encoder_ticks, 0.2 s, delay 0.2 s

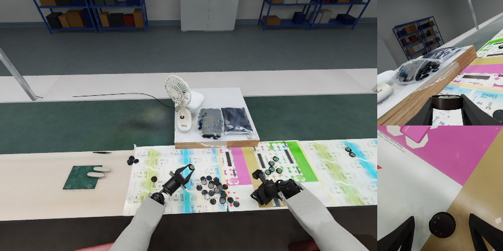R joints -5 -30 22 76 -3 -38 32, 551 -271 18, 36 31 -88, 60 -80 -3, 61. L joints 11 12 -24 -54 -4 -45 18, 630 51 113, 69 -71 11, -64 -68 -37, 29. Torso joints -205. Base. Camera 158 62 900, 69 0 -72, 0 -100 0
1990,1703,2295,2912,2010,1616,2416,61,2173,2185,1775,1432,2007,1541,2256,29,-205,0,0,2048

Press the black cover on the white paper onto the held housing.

1987,1706,2299,2901,2012,1622,2418,61,2173,2185,1775,1432,2007,1541,2256,21,-205,0,0,2048
